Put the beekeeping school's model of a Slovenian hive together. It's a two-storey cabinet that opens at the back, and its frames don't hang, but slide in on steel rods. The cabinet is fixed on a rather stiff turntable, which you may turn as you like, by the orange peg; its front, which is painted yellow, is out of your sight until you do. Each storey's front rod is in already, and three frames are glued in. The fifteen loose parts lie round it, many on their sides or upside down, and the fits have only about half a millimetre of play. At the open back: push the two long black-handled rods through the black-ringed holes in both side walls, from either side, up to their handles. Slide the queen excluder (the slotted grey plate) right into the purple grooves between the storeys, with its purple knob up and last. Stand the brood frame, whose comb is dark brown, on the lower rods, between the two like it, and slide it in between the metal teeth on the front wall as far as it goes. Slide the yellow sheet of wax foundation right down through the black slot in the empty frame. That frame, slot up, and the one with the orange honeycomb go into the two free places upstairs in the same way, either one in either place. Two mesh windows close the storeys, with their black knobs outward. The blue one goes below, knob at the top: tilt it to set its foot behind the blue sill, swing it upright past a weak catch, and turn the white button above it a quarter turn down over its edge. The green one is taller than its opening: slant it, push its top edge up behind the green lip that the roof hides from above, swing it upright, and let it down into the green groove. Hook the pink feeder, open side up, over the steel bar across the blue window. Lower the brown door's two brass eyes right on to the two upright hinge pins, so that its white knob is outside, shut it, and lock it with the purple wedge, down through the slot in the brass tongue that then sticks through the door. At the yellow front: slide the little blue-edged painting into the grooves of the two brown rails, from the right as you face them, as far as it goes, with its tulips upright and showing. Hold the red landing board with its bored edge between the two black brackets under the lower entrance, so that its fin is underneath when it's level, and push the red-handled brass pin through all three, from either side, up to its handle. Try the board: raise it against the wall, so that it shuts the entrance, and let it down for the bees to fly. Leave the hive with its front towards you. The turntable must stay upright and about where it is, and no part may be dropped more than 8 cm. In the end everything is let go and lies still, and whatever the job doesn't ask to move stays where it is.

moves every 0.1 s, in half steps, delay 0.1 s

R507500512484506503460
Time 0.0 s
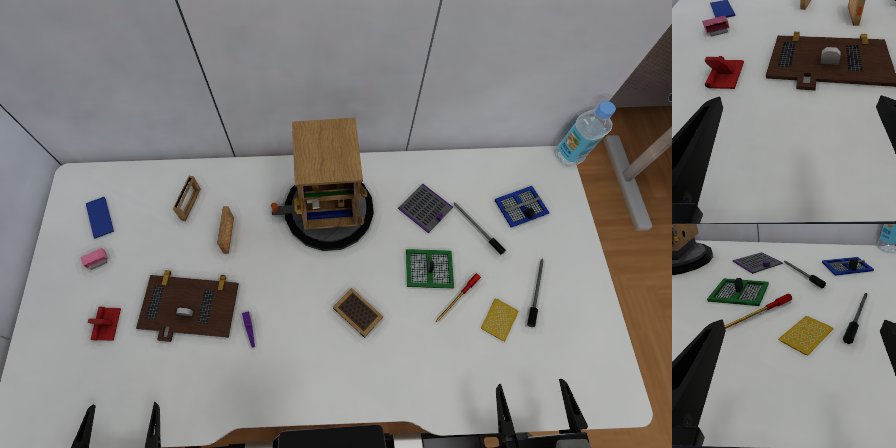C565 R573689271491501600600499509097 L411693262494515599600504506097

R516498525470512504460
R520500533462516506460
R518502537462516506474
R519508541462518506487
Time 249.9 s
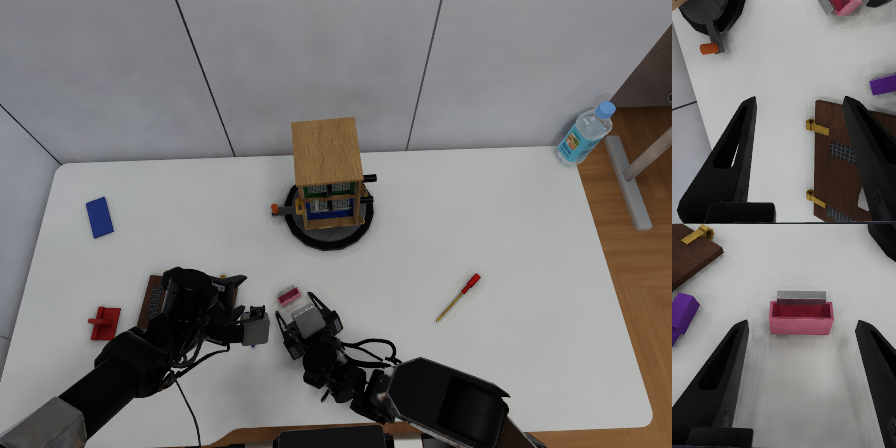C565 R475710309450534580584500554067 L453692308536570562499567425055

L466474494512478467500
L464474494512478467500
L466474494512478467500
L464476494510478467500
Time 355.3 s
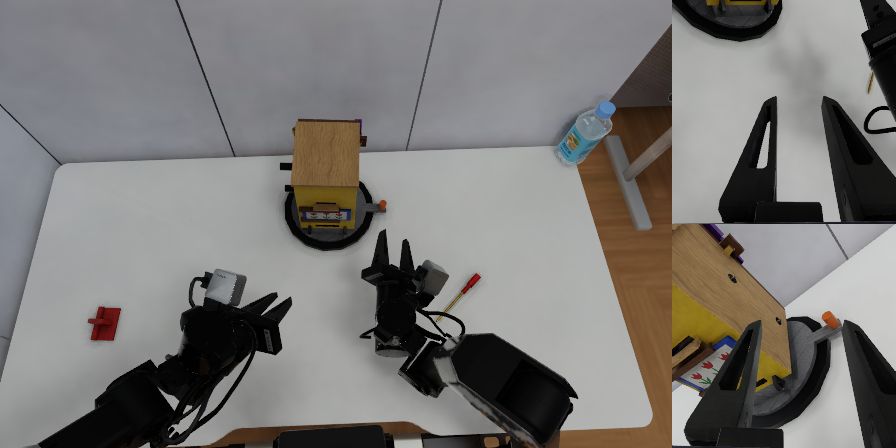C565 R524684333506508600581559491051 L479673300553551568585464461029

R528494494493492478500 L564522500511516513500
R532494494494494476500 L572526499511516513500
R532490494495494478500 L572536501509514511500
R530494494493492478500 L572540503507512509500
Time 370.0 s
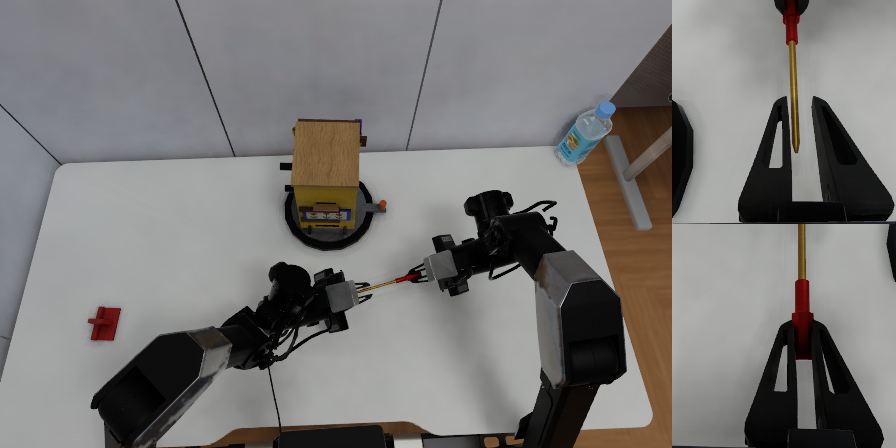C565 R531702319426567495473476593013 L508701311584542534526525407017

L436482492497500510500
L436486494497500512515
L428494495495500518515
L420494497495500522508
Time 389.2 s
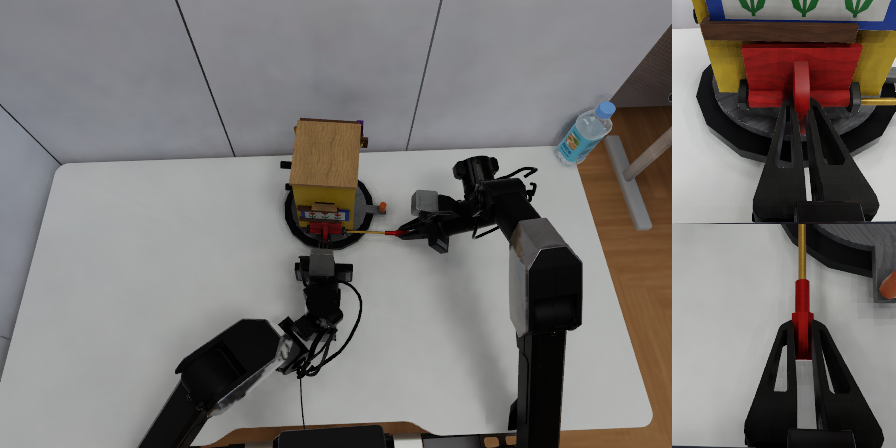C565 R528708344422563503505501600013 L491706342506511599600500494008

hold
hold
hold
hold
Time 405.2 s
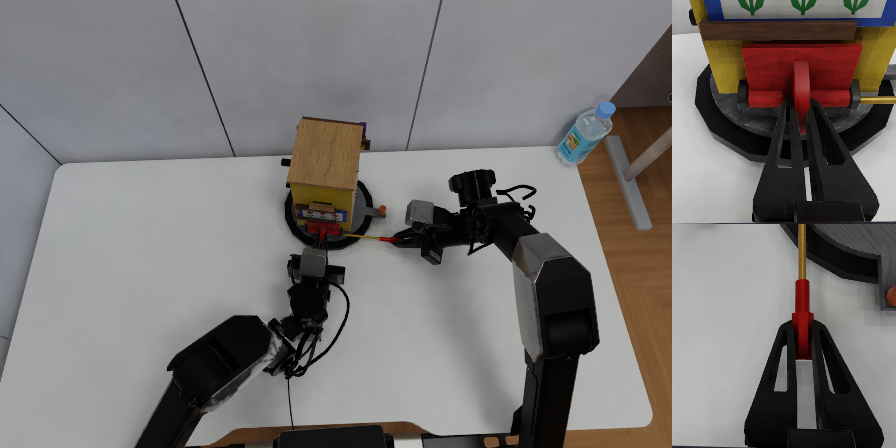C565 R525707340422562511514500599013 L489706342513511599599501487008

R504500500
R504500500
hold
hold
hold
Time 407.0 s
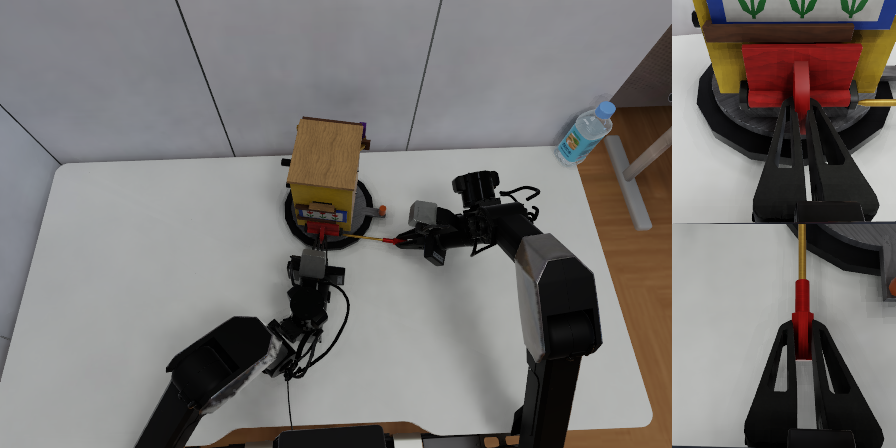C565 R527707339423562511515500599013 L489705341513510599599501487008

R492496501
R486496501
R486496503
R486498503
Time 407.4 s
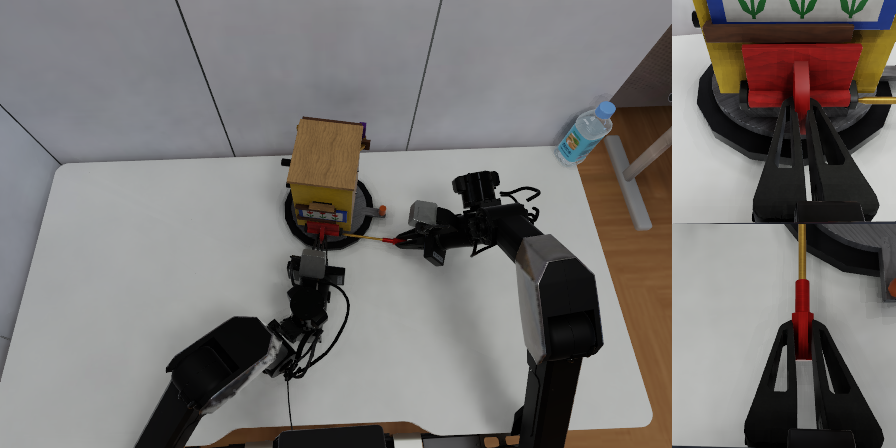C565 R526707339423562511515501599013 L489705341513510599599501487008

R488500507
R488504505
R490504505
R492502503
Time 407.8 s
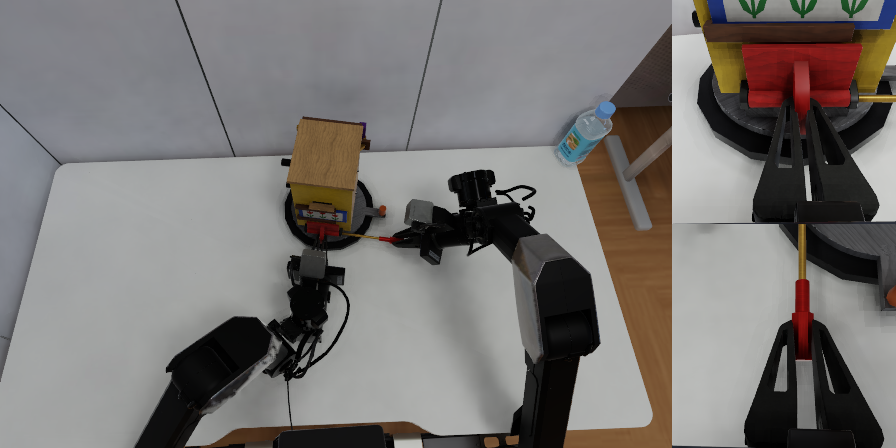C565 R525707340423562512515500599013 L489705341513510599599501487008

R492502503
R492502501
R492502501
R492502501
R500500500
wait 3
R502500500
R504500498
hold
hold
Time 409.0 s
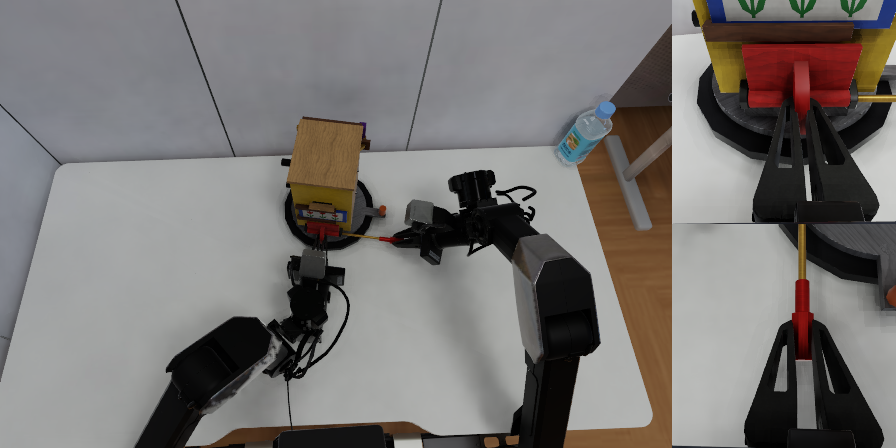C565 R525707340423562512515500599013 L489705341513511599599501487008

hold
hold
R504500498
R504500498
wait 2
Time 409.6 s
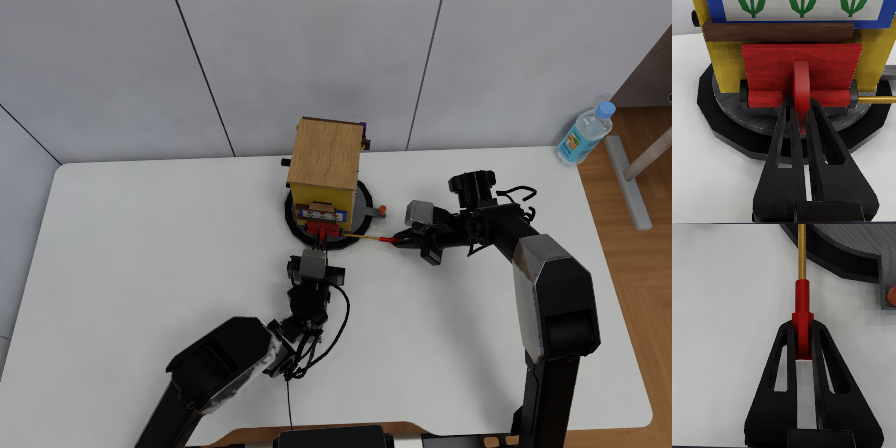C565 R525707340423562512515500599013 L489705341513511599599501487008

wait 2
L500504506
L499508510
L497508508
L496506506
L494506506
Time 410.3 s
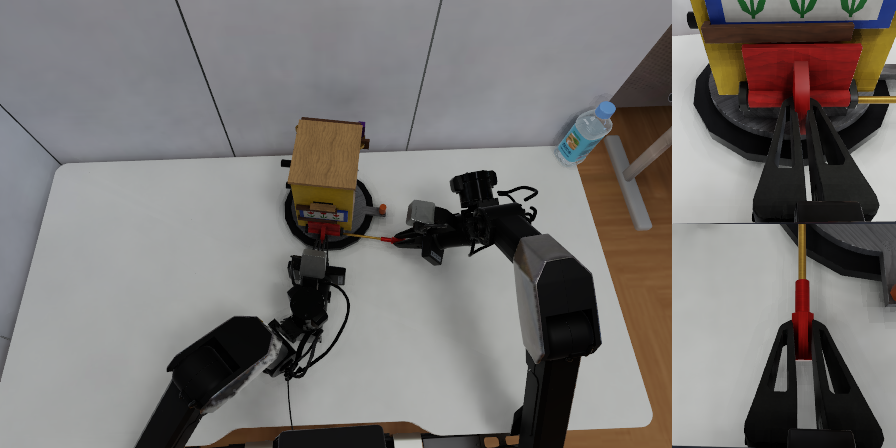C565 R525707340423562512515500599013 L490705342514510599599500486008

L496506506
L494506506
L494506506
L494506506
L496504504
L496504504
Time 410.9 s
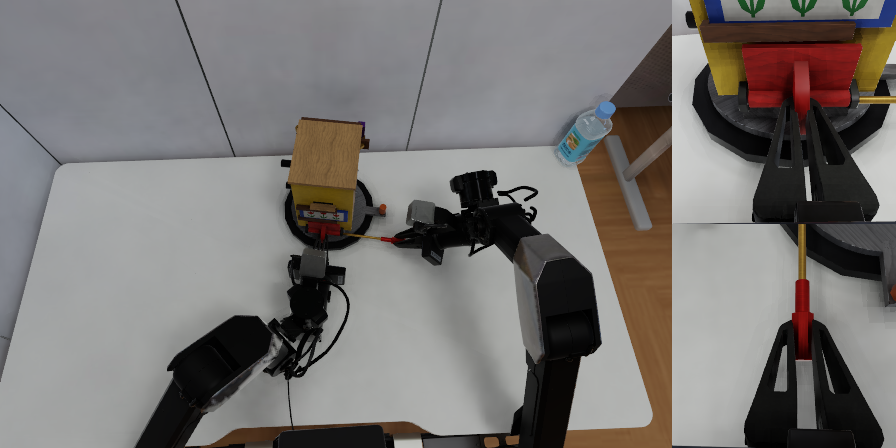C565 R525707340423562512515500599013 L490706342514510598599500486008

L496502502
L496500502
L496500502
L496500502
hold
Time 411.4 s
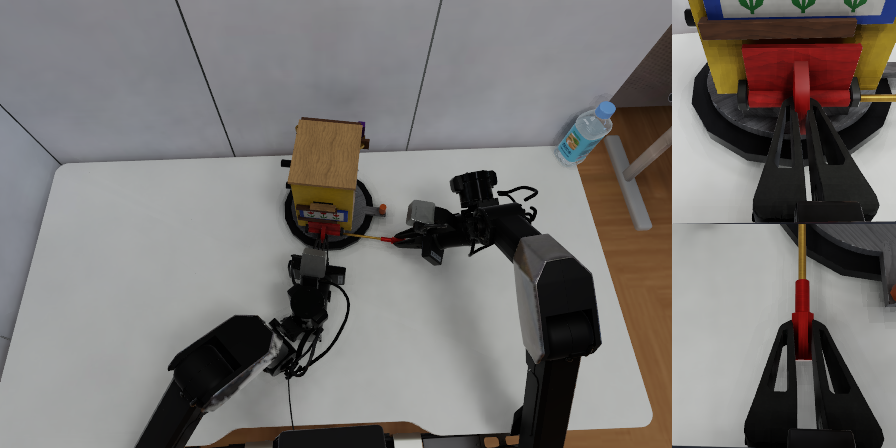C565 R525707340423562512515500599013 L490706342514510598599500486008

hold
R504502502
R508504503
R508506503
R510506503
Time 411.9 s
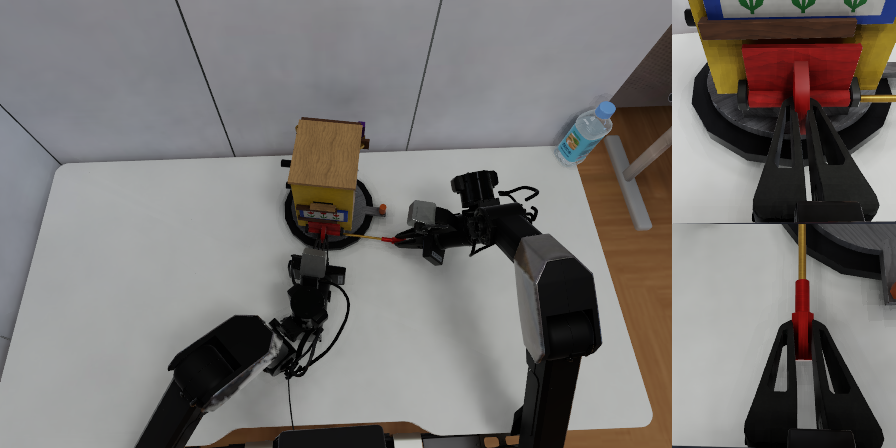C565 R526707340423562511514500599013 L490706342514510598599500486008

R502504504
R494502504498502498490
R490500503
R486502503
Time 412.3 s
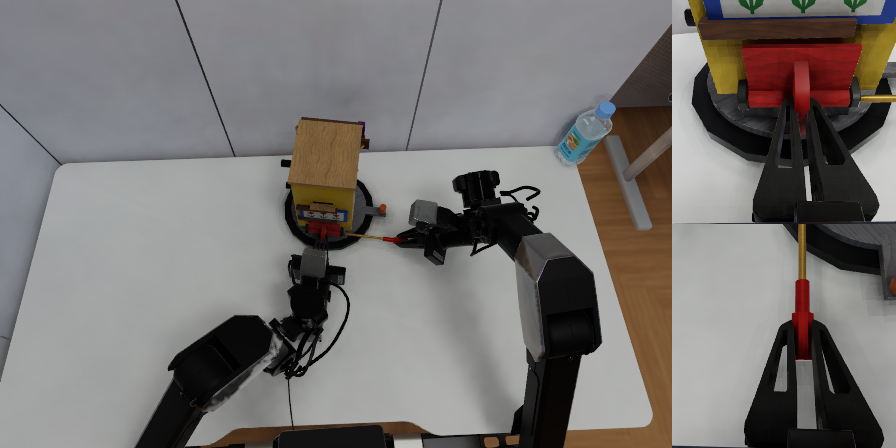C565 R526707340423562511515501599013 L490706342514510598599500486008

R484500501
R500500500500500500490
R500500500
hold
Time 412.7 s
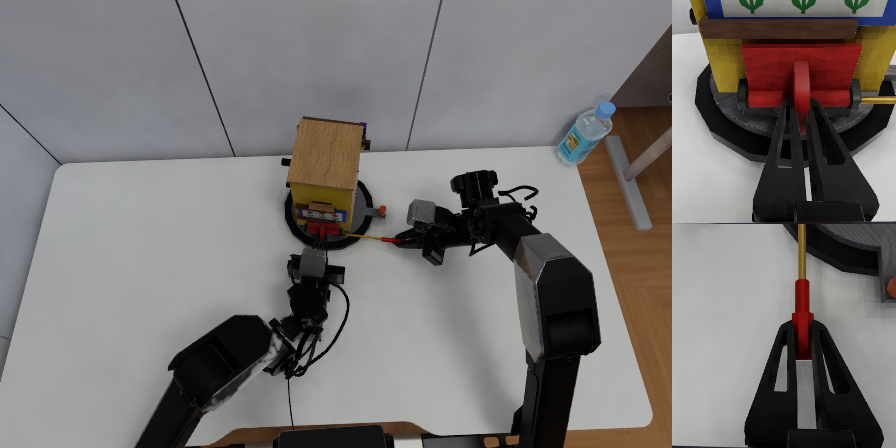C565 R526707340423563511515501599013 L489706342513510599599500487008

hold
R502500500 L500498498
R506500498 L498496496500502500493
R506500498502500498490 L498494496
R508498499504500498490 L496494498
R502496498 L496494498
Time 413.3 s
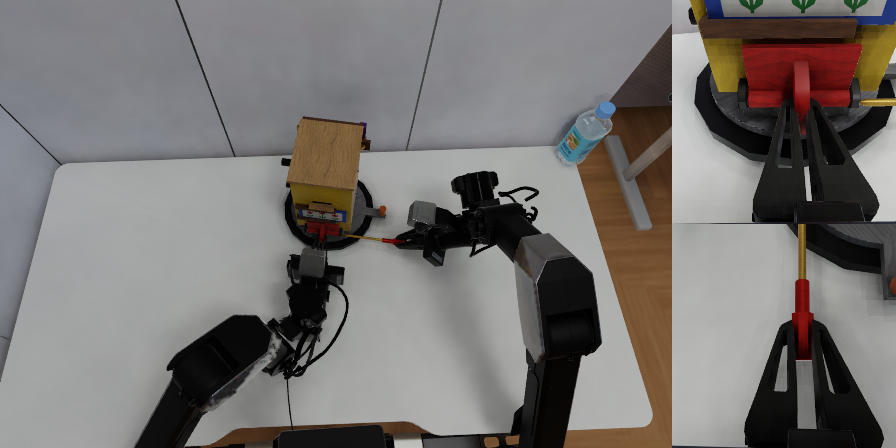C565 R526708339423563511515501599013 L489706342514511598599500486008

R498496500 L496494498
R496496502 L498496500
R496496504 L500498500
R496496502
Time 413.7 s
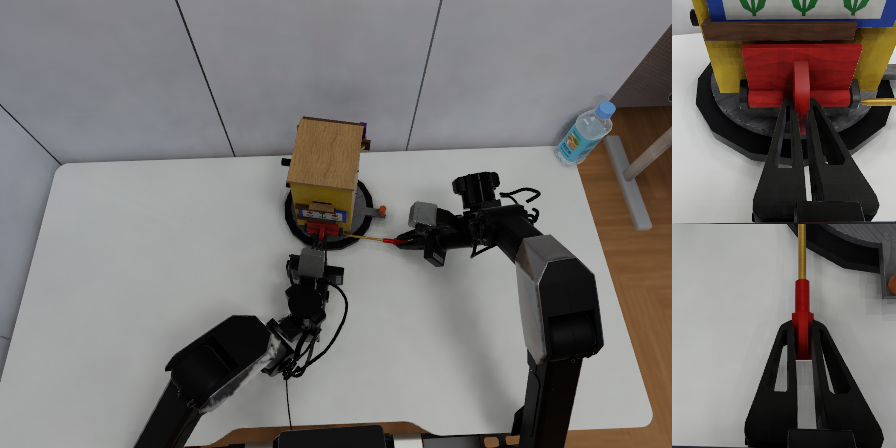C565 R526707339423563512515500599013 L489706342514511598599500486008

R498498502
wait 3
R498496502
R498492502
R500494500
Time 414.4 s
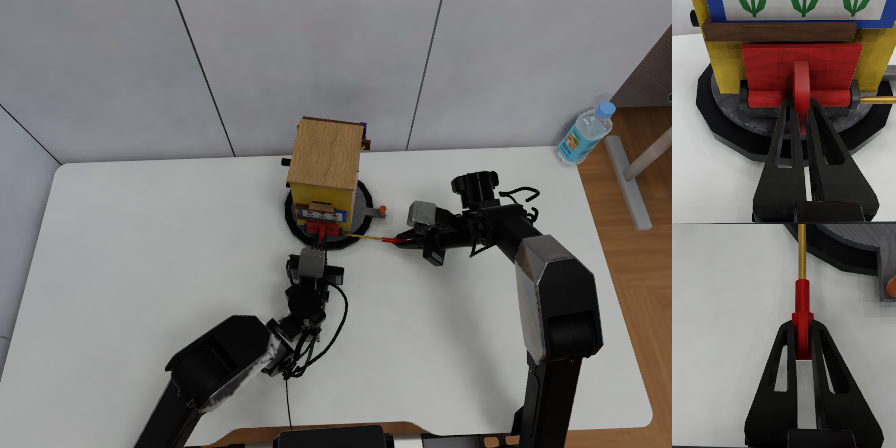C565 R526707340423563512515500599013 L489706342514510598599500486008

hold
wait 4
R498498502
R496498502
R494500502
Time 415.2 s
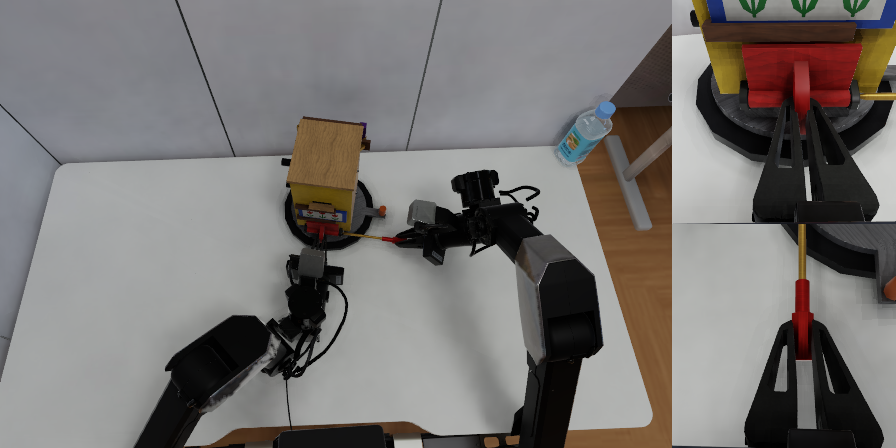C565 R526706340423563512515499599013 L489706342514510598599500486008

R492502499
R492502501
R492502501
R492502501
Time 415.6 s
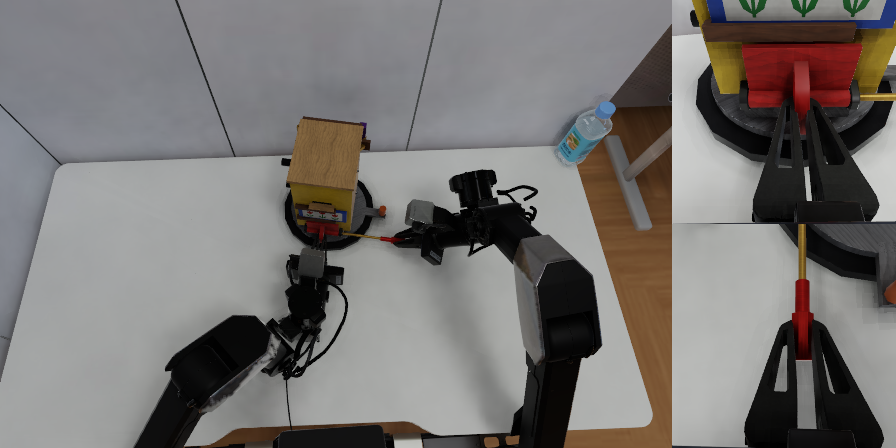C565 R525706340424563512516500599013 L489706342514510598599500486008

R492502501
R490502501
R486502503
R482502503
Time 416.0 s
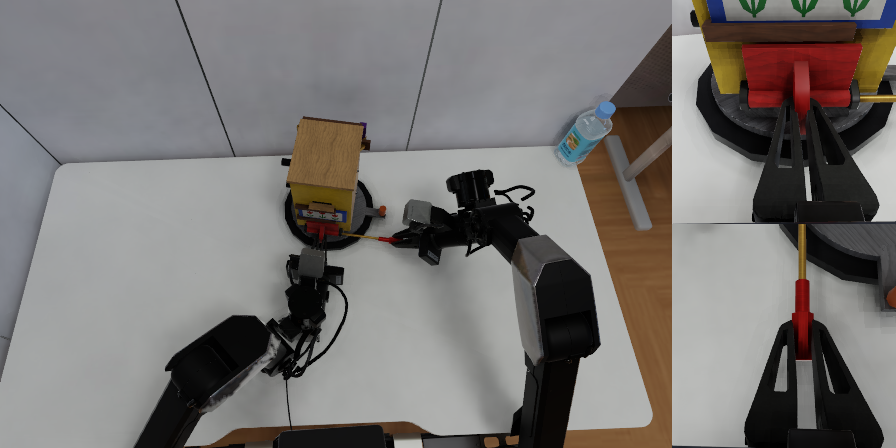C565 R524707340424563512516501599013 L489706342514510598599501486008

R478500505
R476498504
R482498505
R488498503
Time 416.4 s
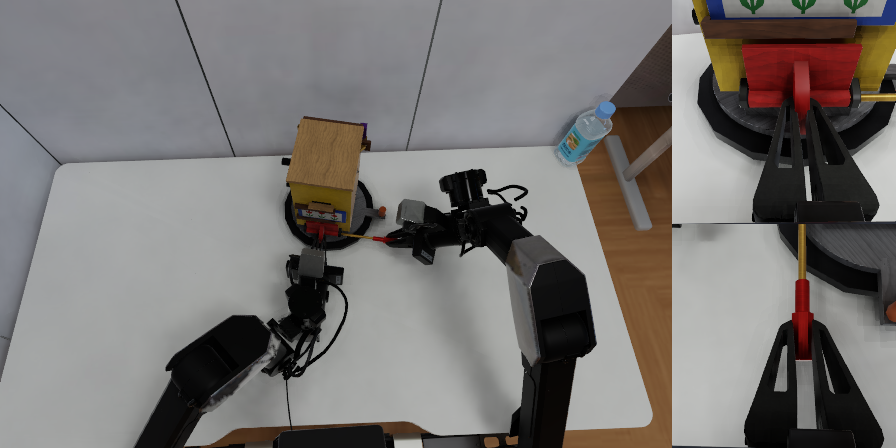C565 R521706340424564512516500599013 L489706342514511598599501486008

R492498503
R496500502
R496500502
R496500502
R496500502
R496500502
hold
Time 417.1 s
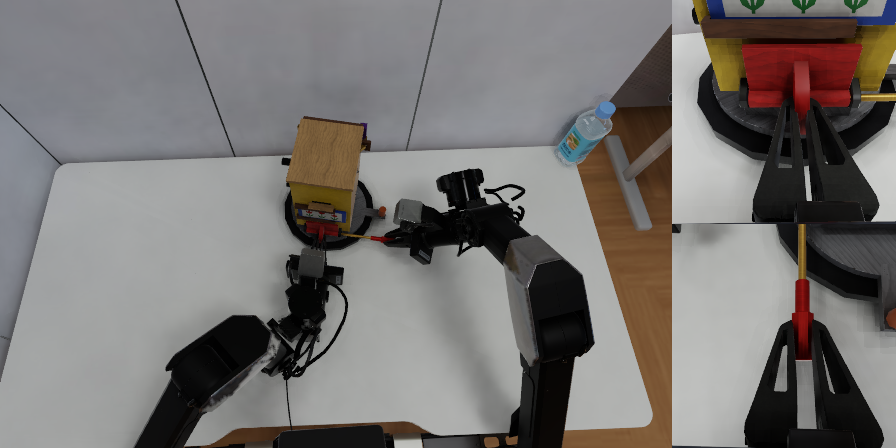C565 R520707340424564512516500599013 L489706342514511598599501486008

hold
hold
hold
hold
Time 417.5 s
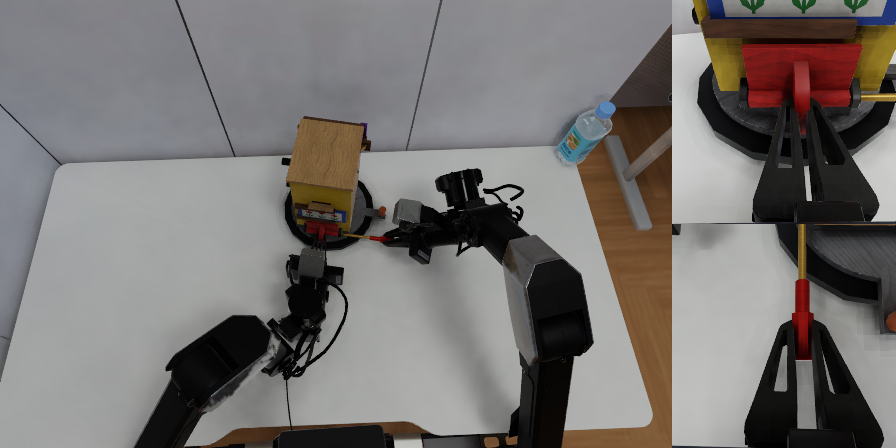C565 R520707340423563512515500599013 L489706342514511598599501486008

R496502500
R490504499
R488506499
R486504499
R484504499502500500490
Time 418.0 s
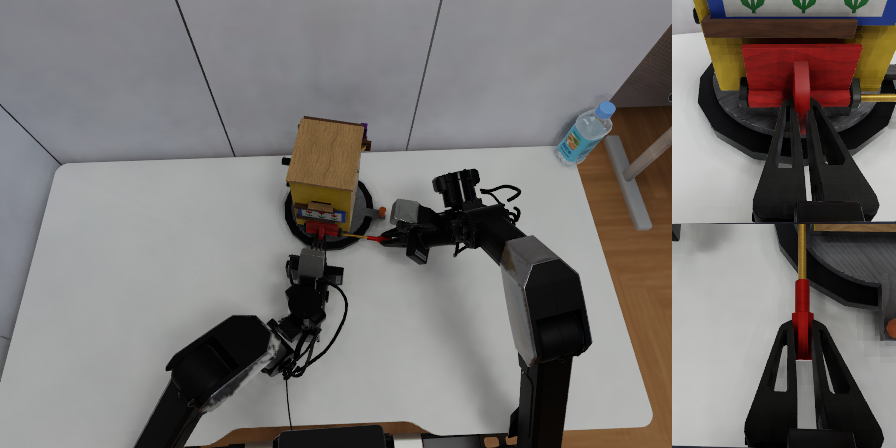C565 R518707340423563513516500599013 L488706342514511598599501486008

R486504499
R486502501
R488500501
R486498503
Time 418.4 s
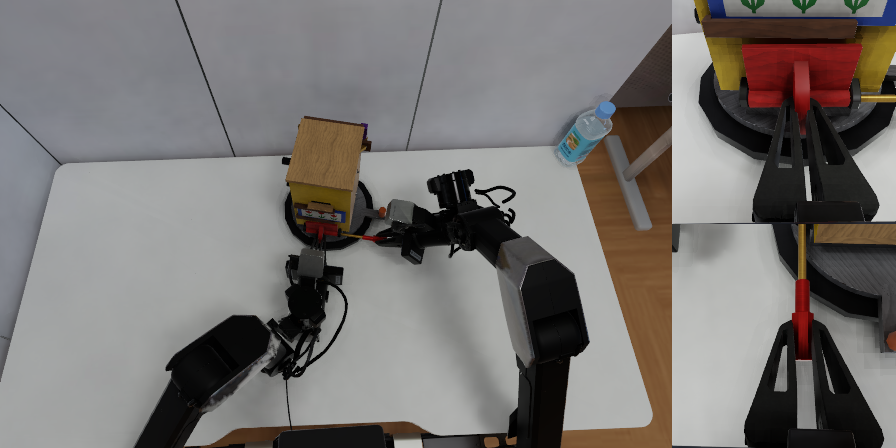C565 R516707341423563513516499599013 L488706342513511599599501486008

R484498503
R482498505
R482498503
R480498503
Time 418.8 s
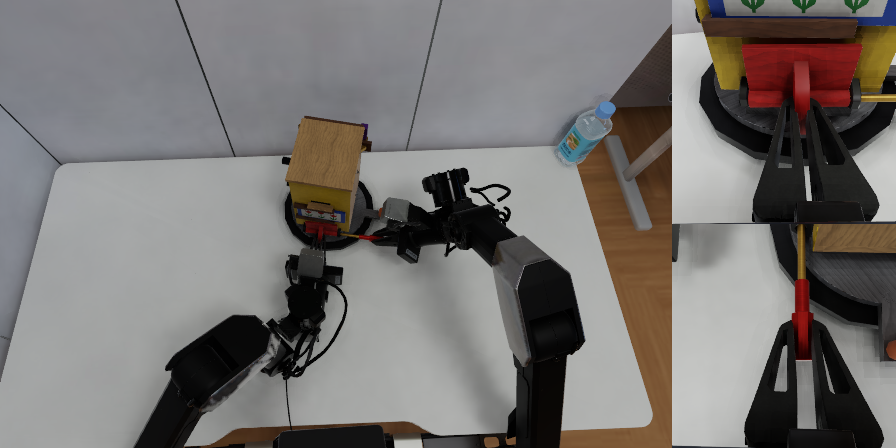C565 R514707341423563513516499599013 L488706342513511599599501486008

R482498503
R482498503
R500500500500500500490
R500500500
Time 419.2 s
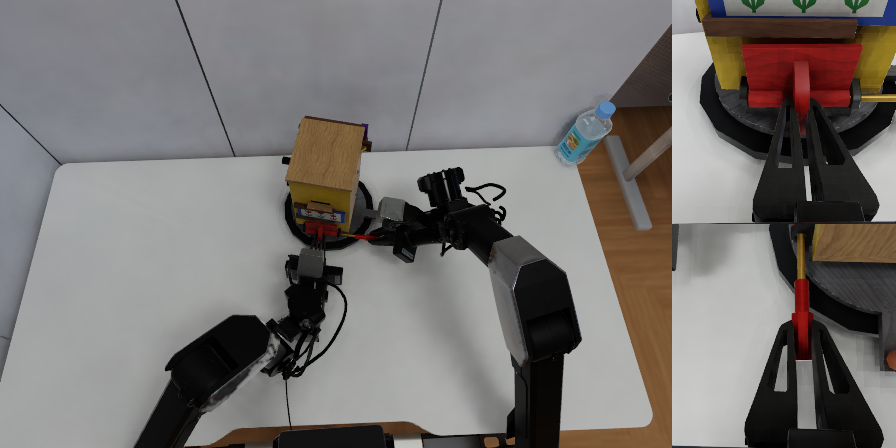C565 R513707341424563513516500599013 L488706342513511599599501486008

hold
hold
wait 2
R502504496500502500490 L500502500500504502514
R500504494500504500490 L500502500500504502505
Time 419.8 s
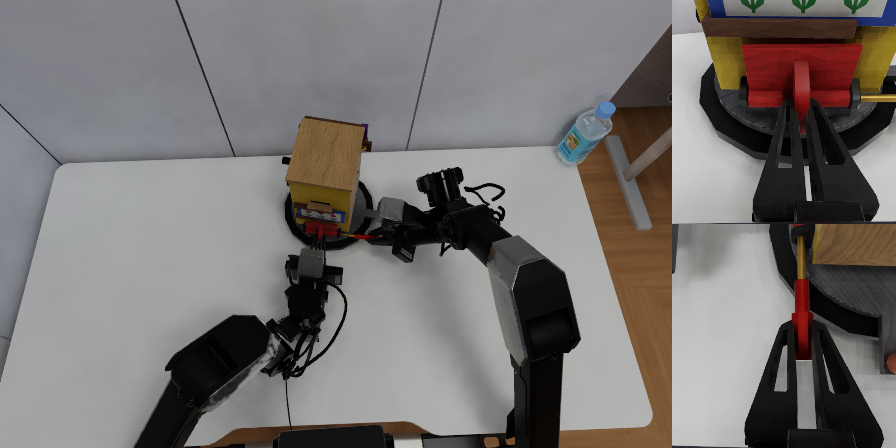C565 R512707341423562513517500599013 L489706342515510598599501485013

R500502494500506500490 L496500502500504500500
R500502494 L492500503
R500502498502502498490 L494500504500504500500
L494500504500506500500
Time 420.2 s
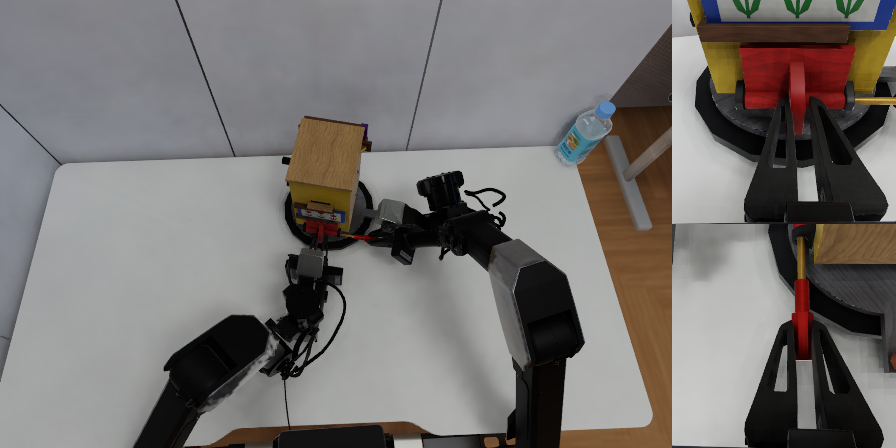C565 R512707341423562516519499598013 L489705342517510598599500483013

L496502504
L496504504
L496504504
L496506504
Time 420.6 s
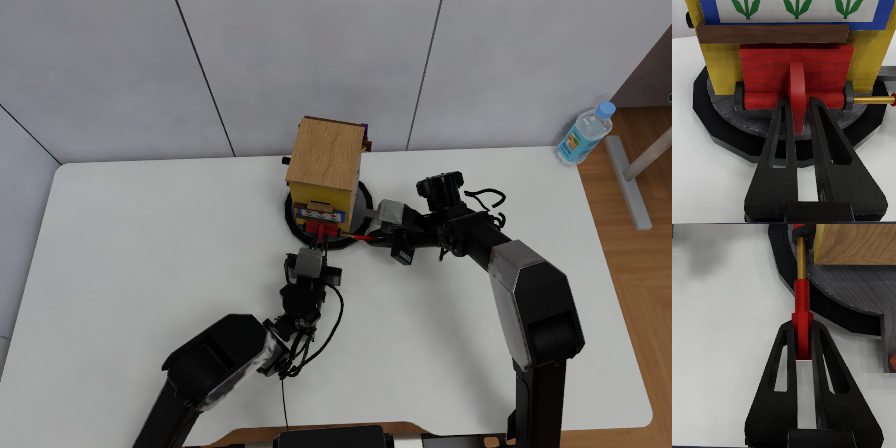C565 R512707341424563516519498598013 L489705342519510598598500481013

L494506504
L494506504
L496506504
L496506504
L496504504
L496502504
L496502502
